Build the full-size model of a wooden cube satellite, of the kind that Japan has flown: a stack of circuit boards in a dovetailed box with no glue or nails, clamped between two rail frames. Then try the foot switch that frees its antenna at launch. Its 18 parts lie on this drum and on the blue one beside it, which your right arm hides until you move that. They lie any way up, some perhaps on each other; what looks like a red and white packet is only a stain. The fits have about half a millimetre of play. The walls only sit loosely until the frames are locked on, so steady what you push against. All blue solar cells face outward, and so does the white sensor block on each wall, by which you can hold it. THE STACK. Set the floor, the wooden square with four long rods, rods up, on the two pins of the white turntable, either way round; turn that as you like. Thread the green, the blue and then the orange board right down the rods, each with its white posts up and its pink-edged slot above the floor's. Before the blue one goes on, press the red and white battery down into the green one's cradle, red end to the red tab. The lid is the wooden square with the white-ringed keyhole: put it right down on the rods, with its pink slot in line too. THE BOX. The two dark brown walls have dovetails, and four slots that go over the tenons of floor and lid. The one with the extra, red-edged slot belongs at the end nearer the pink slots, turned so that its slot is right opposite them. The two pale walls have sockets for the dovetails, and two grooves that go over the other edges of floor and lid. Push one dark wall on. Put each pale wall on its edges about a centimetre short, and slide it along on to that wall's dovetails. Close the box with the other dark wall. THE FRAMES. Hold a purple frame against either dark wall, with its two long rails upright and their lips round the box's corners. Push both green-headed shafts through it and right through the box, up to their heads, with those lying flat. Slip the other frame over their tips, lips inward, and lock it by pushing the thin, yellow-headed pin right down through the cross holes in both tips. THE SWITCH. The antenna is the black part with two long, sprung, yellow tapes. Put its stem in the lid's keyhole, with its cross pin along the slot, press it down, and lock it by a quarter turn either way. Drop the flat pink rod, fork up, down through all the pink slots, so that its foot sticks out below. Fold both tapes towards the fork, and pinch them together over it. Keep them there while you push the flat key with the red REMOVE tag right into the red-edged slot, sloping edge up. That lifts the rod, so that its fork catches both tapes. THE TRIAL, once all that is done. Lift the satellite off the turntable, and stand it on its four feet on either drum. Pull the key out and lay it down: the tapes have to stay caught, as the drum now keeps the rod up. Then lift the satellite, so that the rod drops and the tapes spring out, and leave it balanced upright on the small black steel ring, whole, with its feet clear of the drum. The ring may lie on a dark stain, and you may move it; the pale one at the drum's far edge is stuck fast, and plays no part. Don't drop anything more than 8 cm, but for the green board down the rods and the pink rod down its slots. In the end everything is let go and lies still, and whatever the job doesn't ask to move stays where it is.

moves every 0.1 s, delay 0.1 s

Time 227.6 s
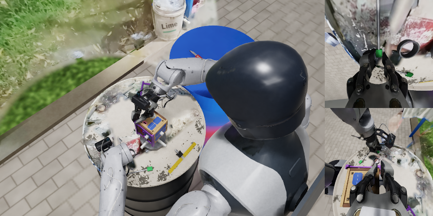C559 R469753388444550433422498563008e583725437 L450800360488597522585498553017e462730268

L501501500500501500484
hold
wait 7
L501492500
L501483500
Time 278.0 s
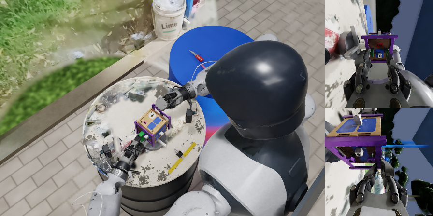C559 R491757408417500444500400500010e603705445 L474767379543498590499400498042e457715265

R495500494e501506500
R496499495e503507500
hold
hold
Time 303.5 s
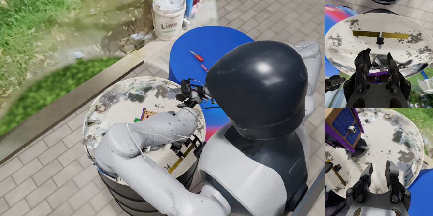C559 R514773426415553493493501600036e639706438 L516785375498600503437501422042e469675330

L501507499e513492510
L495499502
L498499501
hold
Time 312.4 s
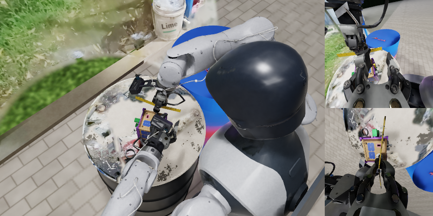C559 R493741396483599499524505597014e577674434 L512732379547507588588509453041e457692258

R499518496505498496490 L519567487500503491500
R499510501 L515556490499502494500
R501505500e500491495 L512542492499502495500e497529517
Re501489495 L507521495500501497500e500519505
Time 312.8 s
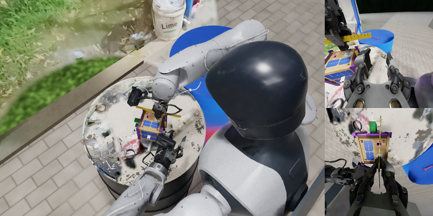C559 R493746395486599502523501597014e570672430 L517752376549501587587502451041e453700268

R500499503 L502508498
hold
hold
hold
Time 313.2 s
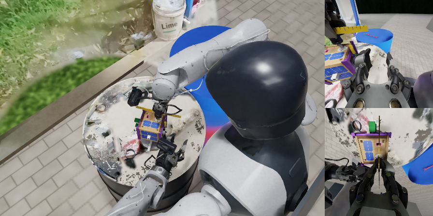C559 R493746395486599503523500597014e571670429 L518755375550501587587500450041e453704269

hold
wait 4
R500501500
R500502500499499501490
R500504500
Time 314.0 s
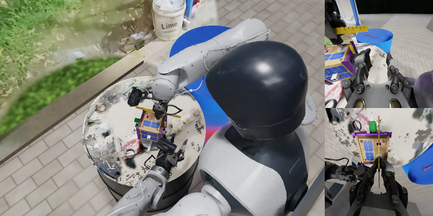C559 R493746395486599503521501598014e571670429 L518755375550500587587500450041e453704269

R501505500
R500506500e500496498
R500507501e499495497
R500506502
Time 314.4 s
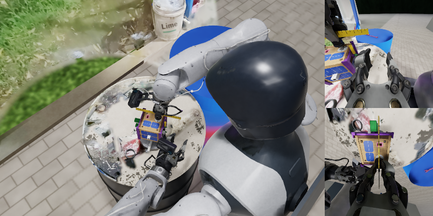C559 R493748395485599502522502598014e571670429 L518755375550500587587500450041e453704269

R500507500
R500506500
R501507500
R501507500
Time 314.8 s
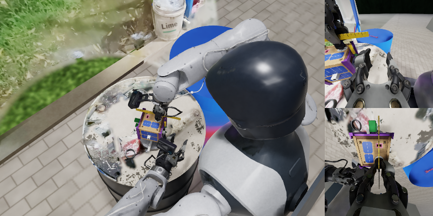C559 R493750395485599502521501598014e570670428 L518755375550500587587500450041e453704269

R501506500e499497497
R501504501e499496497
hold
hold
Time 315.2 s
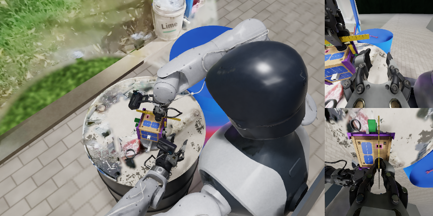C559 R493752395485599502521502598014e570669428 L518755375550500587587500450041e453704269

hold
R500501500500492500490
R500501500500484500490
R501501501500482500490
R501500501500482500490
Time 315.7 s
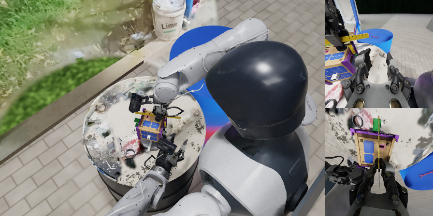C559 R493752395485599499502501600014e571669428 L518755375550500587587500450041e453704269

R501500501500482499490
R500501501500482499490
R500501501500482500490
R500502500500482500490
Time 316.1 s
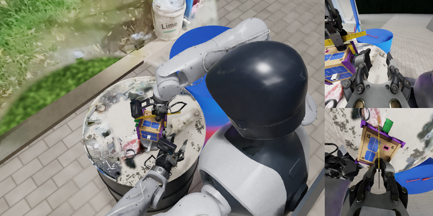C559 R493752394486599495474501596014e571669428 L518755375550500587587500450041e453704269

R501502500500482500490e500508505
R501503500499482500490e500509505
R500503500499482499490
R500502500500482499490
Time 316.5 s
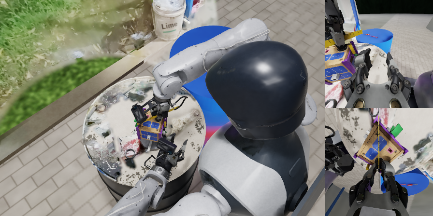C559 R493752394488599492448501585014e571671429 L518755375550500587587500450041e453704269

R500501500500482500490
R500501500499482500490
R500502500499482500490
R500502500500482500490
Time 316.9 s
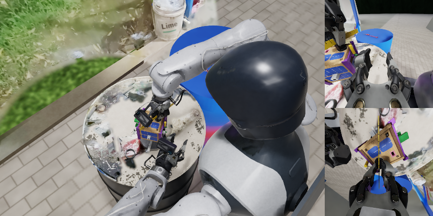C559 R494752394491599489426501567014e571672429 L518755375550500587587500450041e453704269

R500502500500482499490
R500502500499482499490
R500502500499482500490
R500503500500482500490
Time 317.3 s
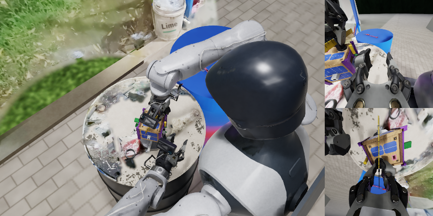C559 R494752395494599487410501544014e570674430 L518755375550500587587500450041e453704269

R500503500500482500490
R500503499500482499490
R500503500500490499490
R500503500
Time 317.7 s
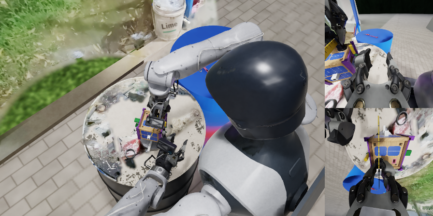C559 R494752395498599486402501522014e568675430 L518755375550500587587500450041e453704269

R501503500
R501502500
R500500500
hold
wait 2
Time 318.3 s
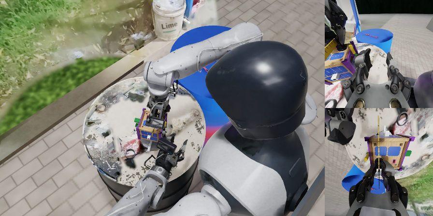C559 R494752395498599486402501522014e568675429 L518755375550500587587500450041e453704269

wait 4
R500500500500500500514
R500500500500500500514
R500500500500500500511
hold
hold
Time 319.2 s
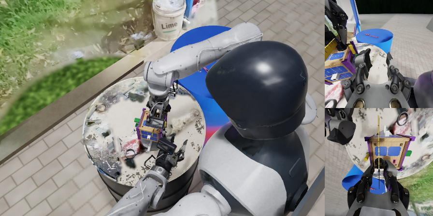C559 R494752395498599486402501522026e568675429 L518755375550500587587500450041e453704269

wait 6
R500490500
R500481500
R501469511500507501500
R504462521499514501500
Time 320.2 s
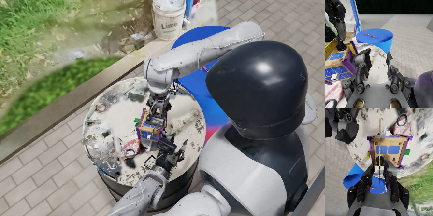C559 R495747395499599485403502523026e570673429 L518755375550500587587500450041e453704269

R509471539498525502500
R513484550497532502500
R519496554496534501505
R520501552496534501505
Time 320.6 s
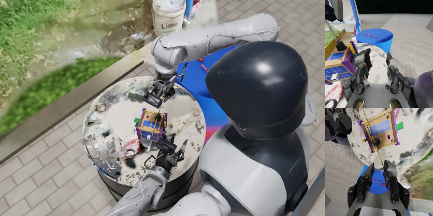C559 R499738412490598483422503562028e583668433 L518755375550500587587500450041e453704269

R522507551497534501506
R524510551497534502500
R528513551497534502500
R531516551498534502500
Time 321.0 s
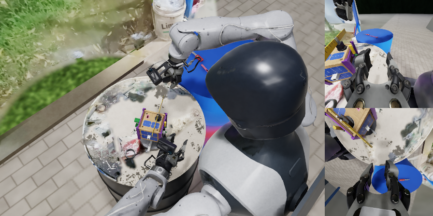C559 R506741430481597485455505589033e596670438 L518755375550500587587500450041e453704269

R535520550498534502505
R538523549498534503505
R543527547499534502500
R547530544500533501500
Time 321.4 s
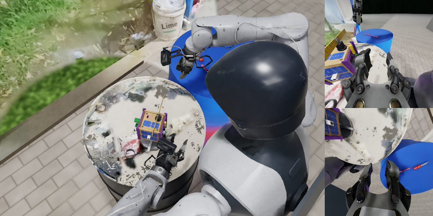C559 R520750451473596495504506600038e613676441 L518755375550500587587500450041e453704269

R550532539500532501500e545531499
R551534535500531500500e543534496
R553538527499529500506
R554539524500528500506
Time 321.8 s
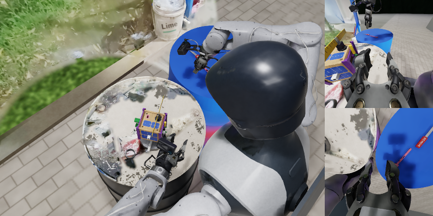C559 R539763468474596510548504588039e630687440 L518755375550500587587500450041e453704269

R555543519500527498500
R555545515500525497500
R544537509500519498500
R534529505500514499500
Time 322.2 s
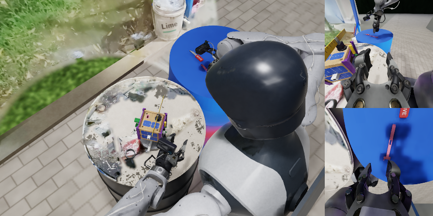C559 R560779476481596520576502565043e642696436 L518755375550500587587500450041e453704269

R517515502500507499500
R507506499
hold
hold
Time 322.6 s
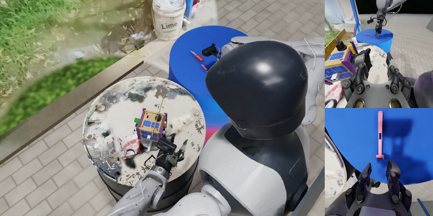C559 R566784477484596521582501557043e645698434 L518755375550500587587500450041e453704269

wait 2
R500504501
R500508501
R500510501
R500511501
R500510501
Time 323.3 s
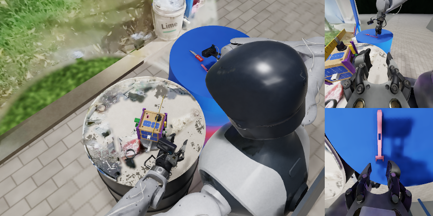C559 R566787478484596521582501557043e644698435 L518755375550500587587500450041e453704269

R500510501
R500510501
R500510501501500500500
R500507500
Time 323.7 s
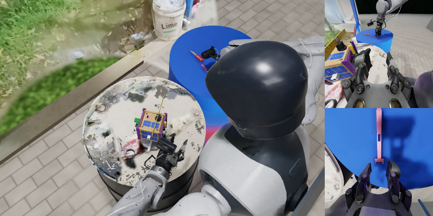C559 R566790479484596522582501557043e642698436 L518755375550500587587500450041e453704269

R500506500
R500507501
R500506501
R500506499
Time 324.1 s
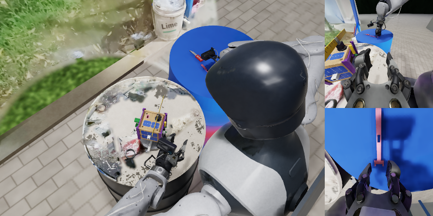C559 R566793479484596522582500557043e641698436 L518755375550500587587500450041e453704269

R500505500
R500503500
R501502500
R501502499
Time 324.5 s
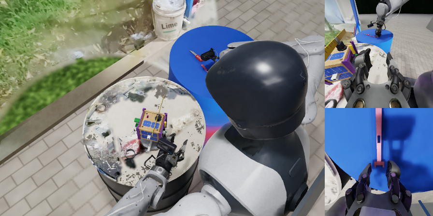C559 R566794479484596523582500557043e641698437 L518755375550500587587500450041e453704269

R501502499
R501502499
R501502499
R501502499
R501502499
R501502499499500499460
R501502499499500499460
R502502500500501499470
R502502500500501500474
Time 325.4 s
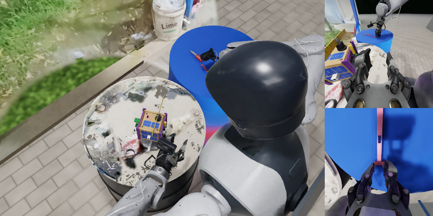C559 R565794479484596522582500557027e640698437 L518755375550500587587500450041e453704269

R502502499500500500474
R502502499500500499474
R502502499
R502502499
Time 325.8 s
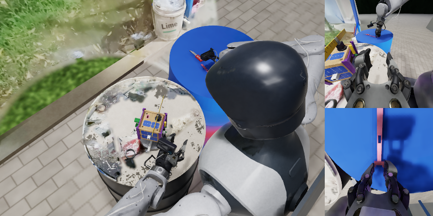C559 R565794479484596523582500557027e641698437 L518755375550500587587500450041e453704268

R502502499
R502502499
R502502499
R502502499
R502502499
R502502499
R502492499 L494488502499498500500
R502482499 L489477503499496500500
R490462503504494501490 L479460507499494501500
R480447507508488501490 L472451509498492501500
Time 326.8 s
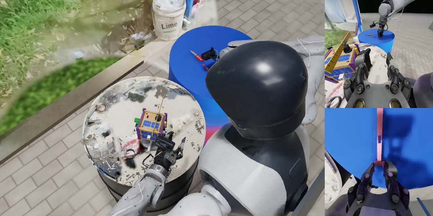C559 R566788479486596523580497560027e642697436 L514748376545504589589498455041e455700262

R465442510514479500490 L459454512498489502500
R457445512519473499490 L451465514498488502500
R453449506520471498490 L444477516498488502500
R454451502519471497490e486490506 L441486517497489502500
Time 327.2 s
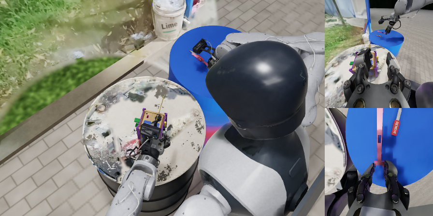C559 R552767482478590539555479581027e640693437 L495734382530508595595498470041e459694253

R454454497519470496490e485490506 L439495517497488502500e501501498
R454459493518470495490 L439499517497488502500e498504503
R455461488519471494490 L441511515496487501500
R455459487520471494490 L444517516495486501500
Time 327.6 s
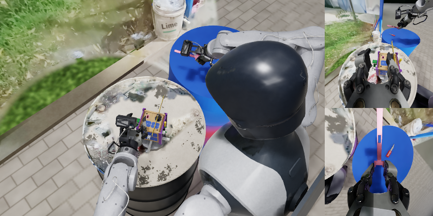C559 R535751480466580550515452587027e633687439 L470734389513514598599499487041e459694253

R456462481519471493490 L459521512495489501500
R458463479520472493490e483488503 L472520508497492501500
R459466475520472493490e484490503 L487513503499495500500
R462472471519472492490 L497506500
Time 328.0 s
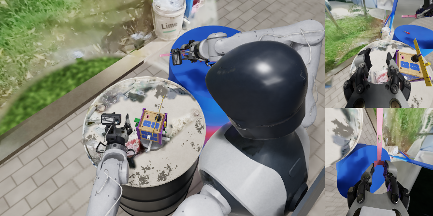C559 R518737472452569554475430567027e626681440 L457741392499518598600500500041e456695258

R464474468521472491490
R465472468522473492490
R468476465522474491490
R470479464523475491490
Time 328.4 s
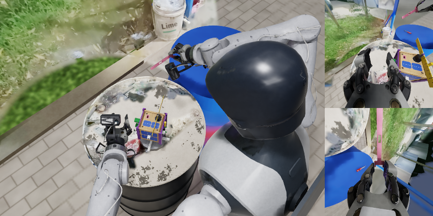C559 R505728459440560553445421527027e619675440 L457741392499518598600500501041e456695258

R472481461523475491490e481489499
R474483460523476491490e482491498
R476486457524476492490
R478488456525476492490
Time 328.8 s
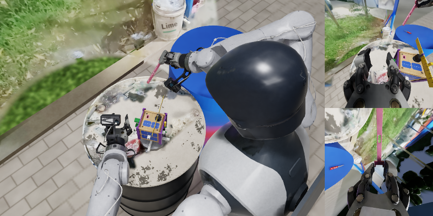C559 R495722444429550549434428478027e611670439 L457741392499518598600500501041e456695258

R480489455526477492490
R482490455527478493490
R484493453527478494490e478486491
R486495453527479494490e477486490
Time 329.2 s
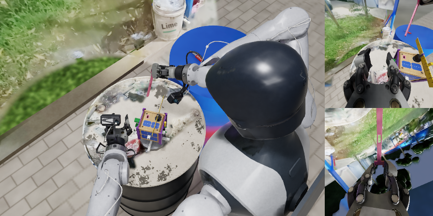C559 R488719429420541543440449438027e604664436 L457741392499518598600500501041e456695258

R488500450527479496490
R490502448529478497490
R493509449528480498490
R494512449527481499490
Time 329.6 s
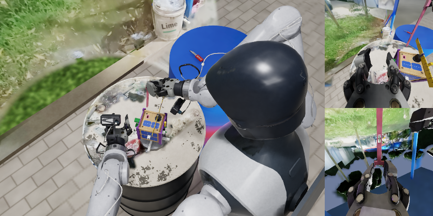C559 R483718410410530532462483409027e593658431 L457741392499518598600500501041e456695258

R497518468516488498490e470488480
R499521488505496498490e479496488
R500510499
R500503499
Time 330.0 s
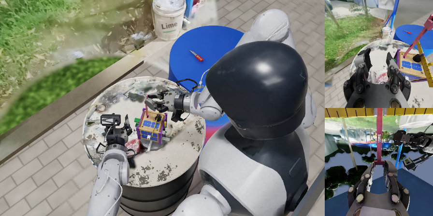C559 R482725400407526524475501403027e583655425 L457741392499518598600500501041e456695258

hold
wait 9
R500500498501499500490
R500500497502498499490
R500503498
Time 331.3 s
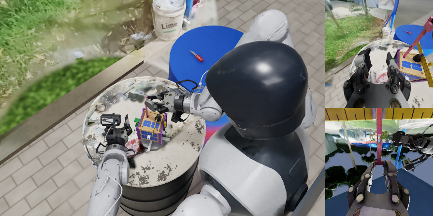C559 R482725398406526523477503403027e582654424 L457741392499518598600500501041e456695258

R500505501e495495493
R500508501e493497493
R500507502
R500505502
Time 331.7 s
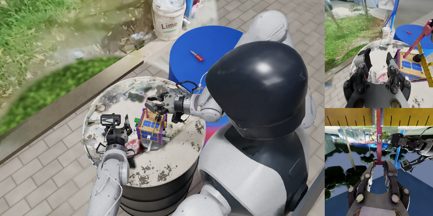C559 R482726398406526523477503403027e581654422 L457741392499518598600500501041e456695258

R500507501
R500508501
R500509501
R500500500500500500490
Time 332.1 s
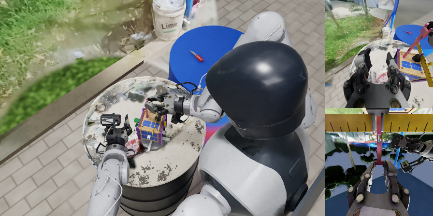C559 R482728398406525523477503403027e579654422 L457741392499518598600500501041e456695258

R500500500
hold
hold
hold
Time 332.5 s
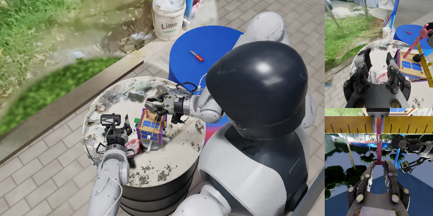C559 R482728398406525523477503403027e579655422 L457741392499518598600500501041e456695258

hold
R499500501
R499501501
R499503501
R500500500
R500500500
hold
